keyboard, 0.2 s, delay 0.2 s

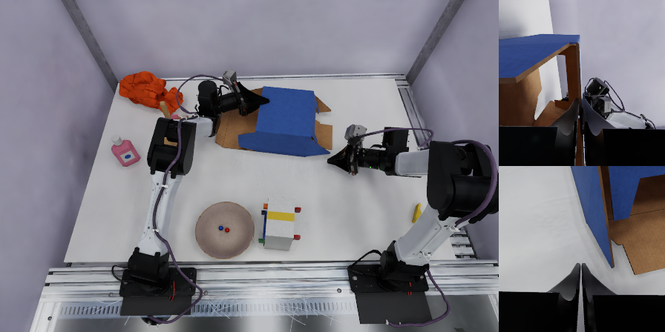R 243 812 491, -87 33 37, 38 -4 92, 0. L 35 737 678, 94 -3 34, -2 -100 -3, 3. Camera 855, -2 86 50, 100 2 0

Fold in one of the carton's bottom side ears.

R> d2 w20 L> x3
